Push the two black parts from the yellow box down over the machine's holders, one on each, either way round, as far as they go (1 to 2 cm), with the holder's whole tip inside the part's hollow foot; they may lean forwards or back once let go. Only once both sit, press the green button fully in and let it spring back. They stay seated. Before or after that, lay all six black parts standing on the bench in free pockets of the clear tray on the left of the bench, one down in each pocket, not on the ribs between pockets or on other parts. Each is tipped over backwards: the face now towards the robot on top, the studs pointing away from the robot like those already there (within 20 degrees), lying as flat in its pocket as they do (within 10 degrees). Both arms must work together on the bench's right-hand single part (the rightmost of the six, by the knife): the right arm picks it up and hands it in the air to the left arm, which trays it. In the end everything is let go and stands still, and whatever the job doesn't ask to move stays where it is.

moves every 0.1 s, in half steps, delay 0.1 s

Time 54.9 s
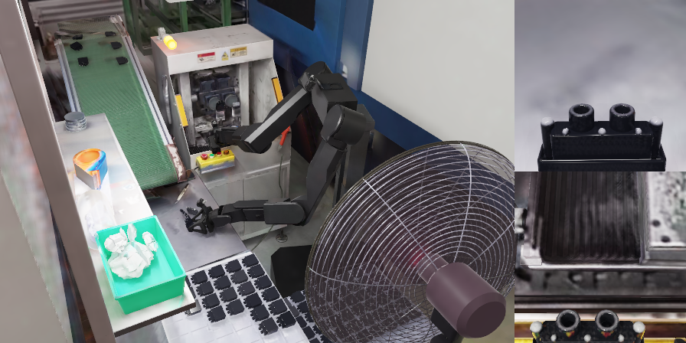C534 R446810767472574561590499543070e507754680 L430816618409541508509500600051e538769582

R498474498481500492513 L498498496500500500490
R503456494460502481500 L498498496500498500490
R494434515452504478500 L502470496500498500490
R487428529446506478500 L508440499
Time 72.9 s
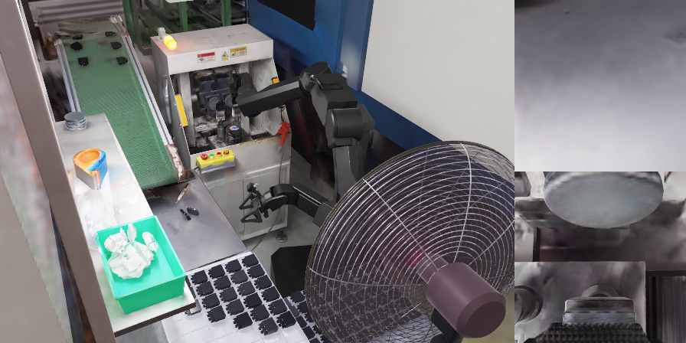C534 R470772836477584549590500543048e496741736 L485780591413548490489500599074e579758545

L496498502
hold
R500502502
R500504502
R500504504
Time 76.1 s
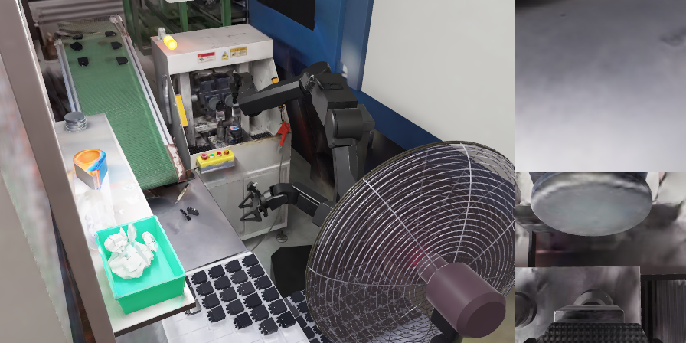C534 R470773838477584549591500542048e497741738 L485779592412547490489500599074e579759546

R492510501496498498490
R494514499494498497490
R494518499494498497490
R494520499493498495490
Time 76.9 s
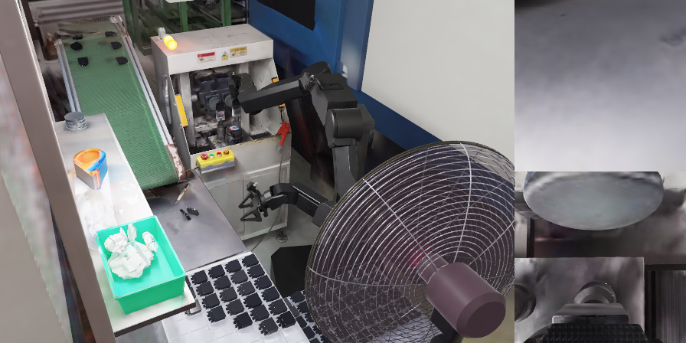C534 R470777839479588544591500542048e498740742 L485779592412547490489500599074e579759546

R496496500
R496496500
R496494500
R494496499
R494496499
R494496499
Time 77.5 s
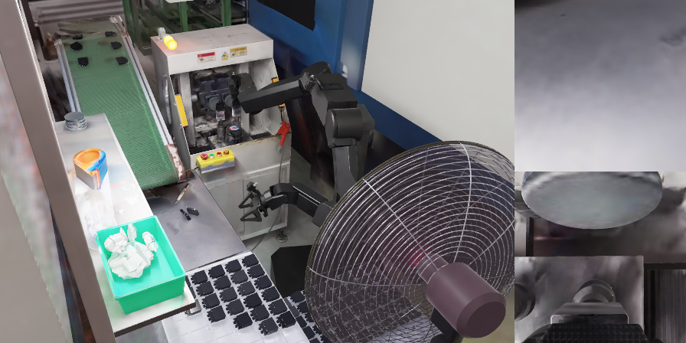C534 R470777839480588543591500542048e498740742 L485779592412547490489500599074e579759546

R492496499
R494498497
R496498498
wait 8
R496500500
R496500500
R492502497
R492502497
R494502497
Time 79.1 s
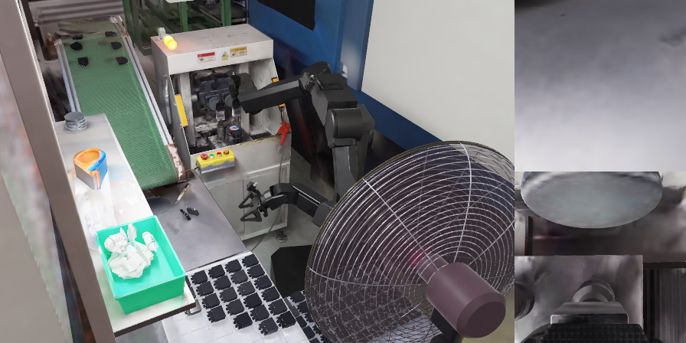C534 R470777839480588543591500542048e498740742 L485779592412547490489500599074e579759546

R496504498
R496504498
R496504498
R498504498
R498504498
R498504498
R498502498
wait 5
R496500498
R494500497
R496500498500500500514
R496500498500500500507
R498500498500500500524
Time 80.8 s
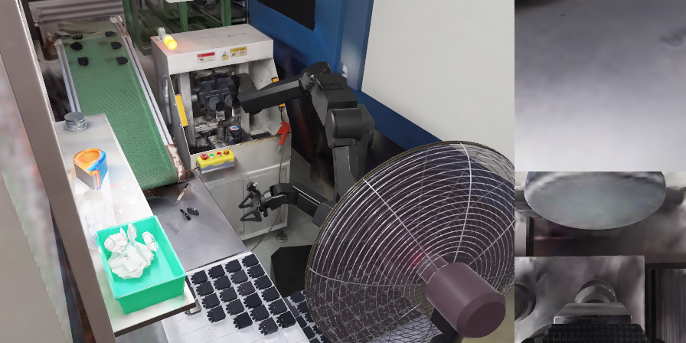C534 R469777838480588543591500542053e498740742 L485779592412547490489500599074e579759546

R506496505500502500518
R511488507500502500518
R511482505502502500508
R512470501
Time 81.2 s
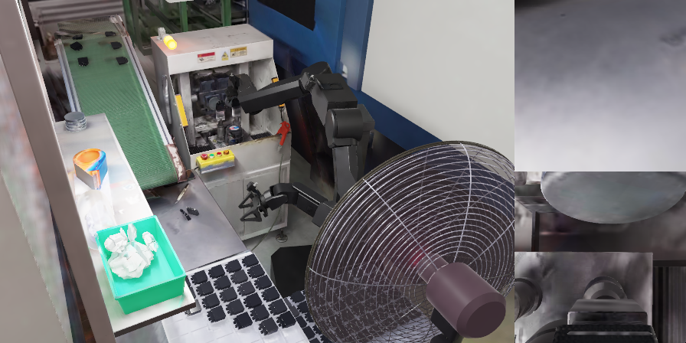C534 R468778837480588542590500543078e498740741 L485779592412547490489500599074e579759546

R514456502
R510440497
R511432493
R509422475500504500494
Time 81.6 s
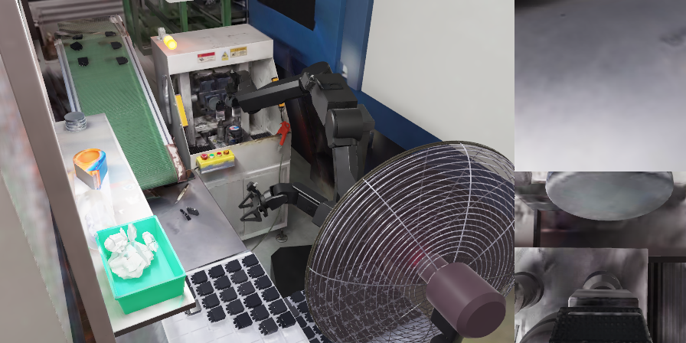C534 R469771836480589542590500544080e495738739 L485779592412547490489500599074e579759546

R505418458498504500494
R490430443498502500486e470478448
R487444436498500500491e474484445
R492462451498500500491
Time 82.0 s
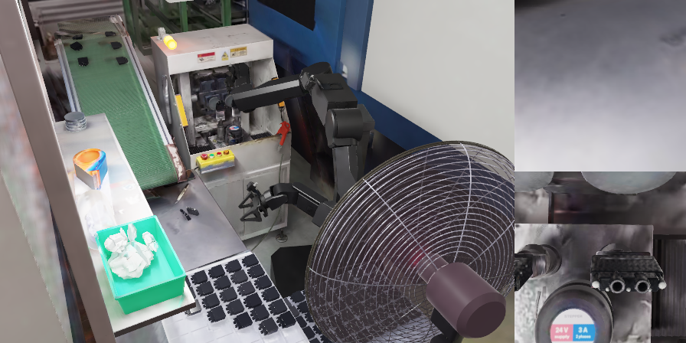C534 R467760826482591538590499545066e490733732 L485779592412547490489500599074e579759546

R496466467
R503474490
R510484501
R508488503
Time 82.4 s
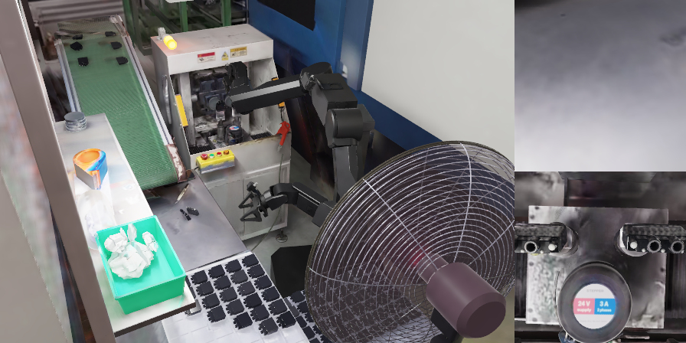C534 R465756819481591537589500545060e488732727 L485779592412547490489500599074e579759546

R508488503
R507488505
R506492503
R504496502
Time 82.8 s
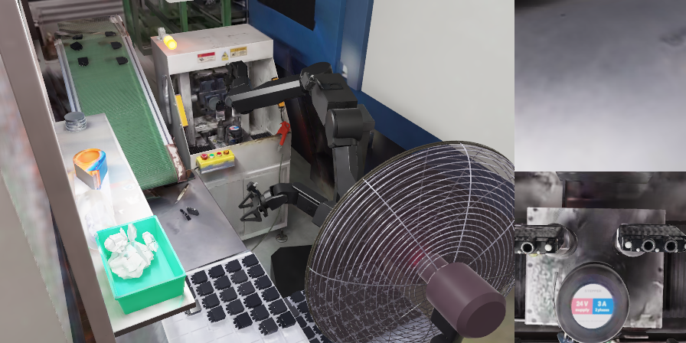C534 R466755820481591538590500544060e488731727 L485779592412547490489500599074e579759546

R502498502
R500498500
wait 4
R490514479498496500495
R481528456498492498495
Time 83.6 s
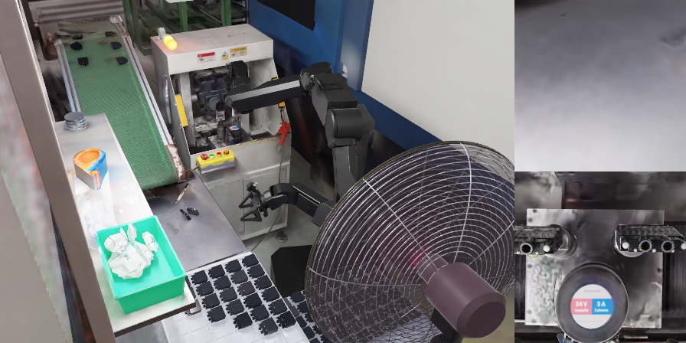C534 R466755820481591538590500544059e488732725 L485779592412547490489500599074e579759546

R463554415496486498486
R452574392496480498489
R457590382495480493483
R463594385493482493489
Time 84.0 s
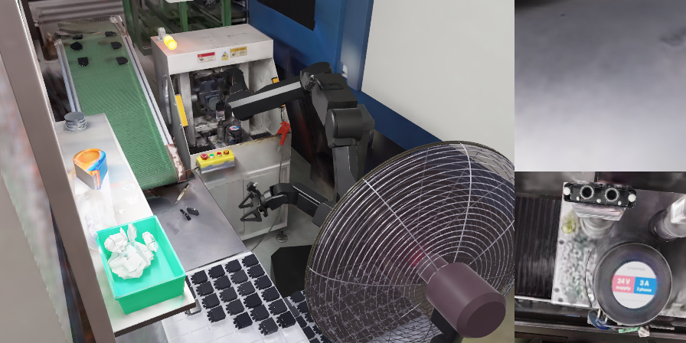C534 R457762804478591535584500554041e487734713 L485779592412547490489500599074e579759546

R464588389494482495482
R463588387494482495489
R463592383493482495484
R459594383493480495490
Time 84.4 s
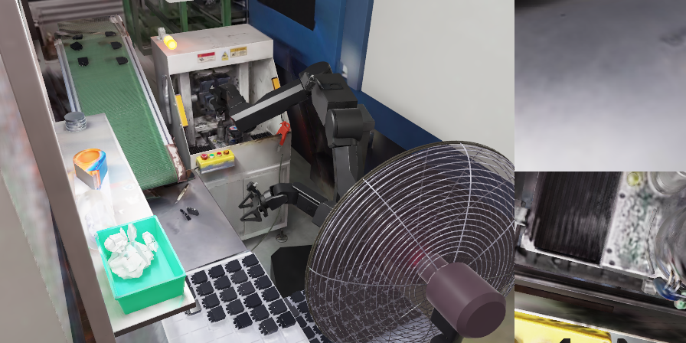C534 R448775783476592530577499563017e491740697 L485779592412547490489500599074e579759546

R461600387493480495490
R464608389493482495500e543544457
R480618413493488495496e545550475
R493624437497490494500
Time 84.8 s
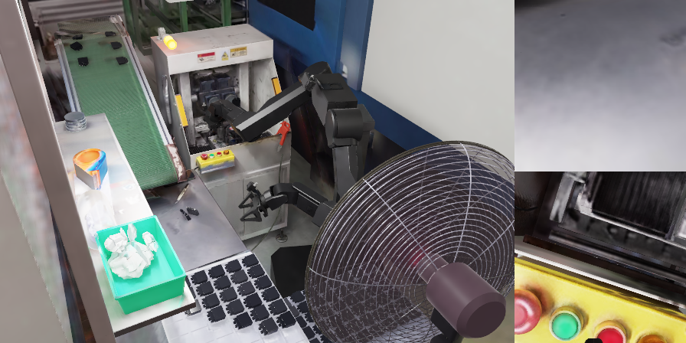C534 R440791763474593526571500570000e497745686 L485779592412547490489500599074e579759546

R498608464496496496500
R503596474494496495500
R506574485494496497500
R512558497
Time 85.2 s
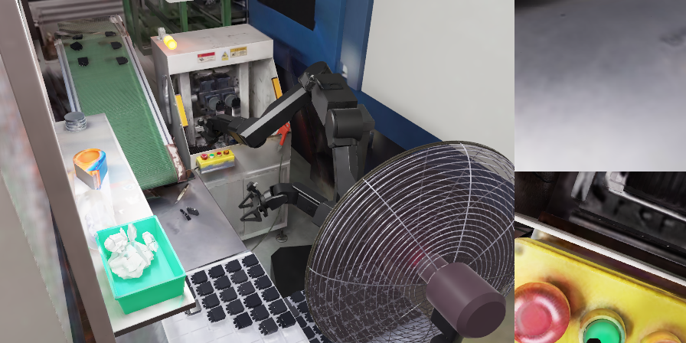C534 R437806756474593525568499573000e501751686 L485779592412547490489500599074e579759546

R515536510
R513526506
R514522502
R514522502
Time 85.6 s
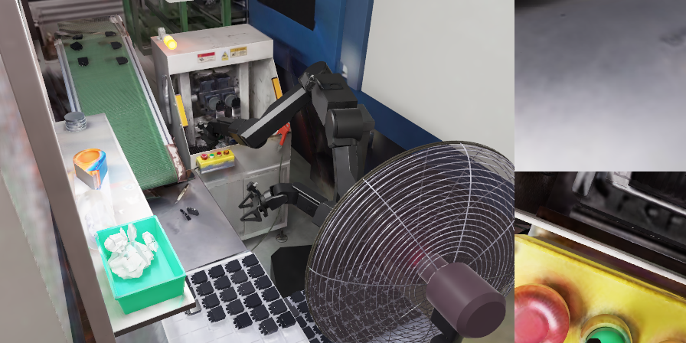C534 R438809756474593524568499574000e502752687 L485779592412547490489500599074e579759546

R514522502
R514522502
R512520503
R506510503
hold
